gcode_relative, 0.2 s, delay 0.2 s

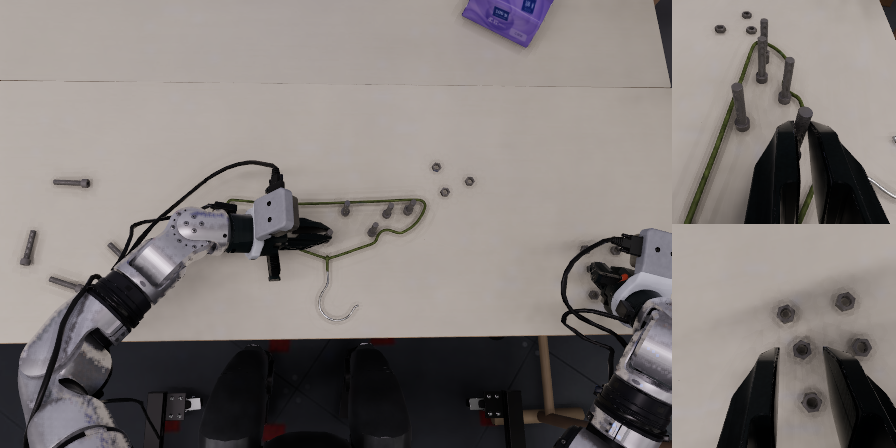R 325 -364 44, 58 -3 -82, -7 -100 -1, 25. L 310 34 59, 22 -89 -39, -95 -28 10, 7. Camera 151 24 719, 26 -1 -97, 15 -99 5

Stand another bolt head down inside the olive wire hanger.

T1 G91 G1 X0.0 Y0.0 Z0.0 A0.0 B0.0 C0.0 S25.1
T2 G91 G1 X1.0 Y-3.0 Z-2.2 A-0.5 B0.4 C0.6 S0.0
